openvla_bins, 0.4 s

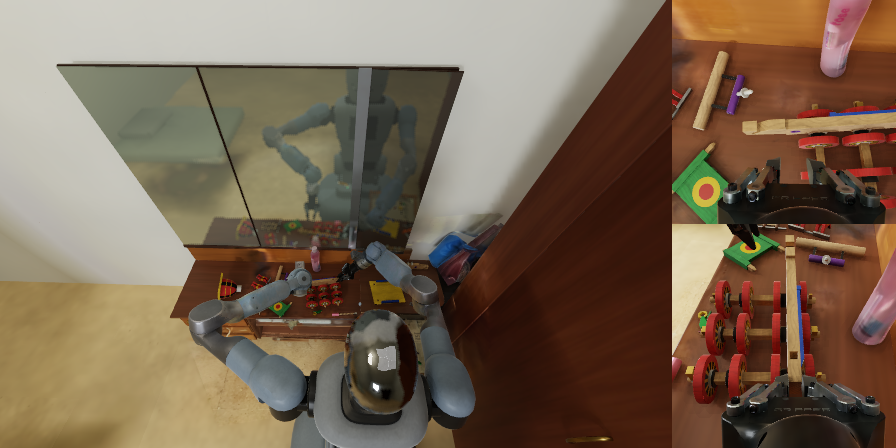R 6 302 1439, -63 57 53, -14 -75 65, 14. L -168 324 1344, -8 34 94, 100 -1 8, 29. Camera 1340, 0 -66 -75

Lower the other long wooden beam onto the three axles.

128 128 128 128 129 127 72 126 133 127 161 134 169 75
